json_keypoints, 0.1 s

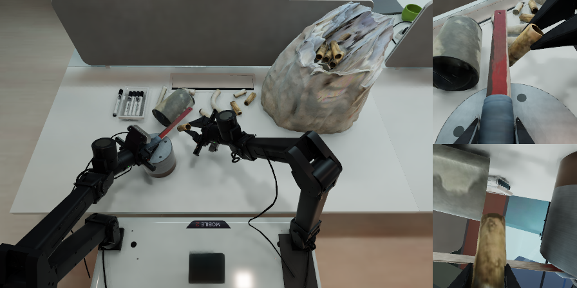R 350 68 125, 44 82 -36, -90 39 -20, 23. L 280 183 133, 72 -55 -41, -62 -78 -4, 26. Camera -158 -18 879, 51 -1 -86, 0 -100 1
{"right": {"points": [296.7, -30.4, 168.8, 369.0, 59.6, 129.8, 330.4, 76.6, 121.1]}, "left": {"points": [193.4, 249.7, 182.5, 265.9, 165.4, 131.8, 294.4, 201.3, 133.7]}}

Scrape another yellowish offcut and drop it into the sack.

{"right": {"points": [297.0, -29.8, 170.4, 361.9, 63.2, 129.8, 344.2, 71.9, 126.6]}, "left": {"points": [189.5, 248.0, 176.3, 266.2, 172.5, 122.3, 278.9, 187.9, 122.5]}}
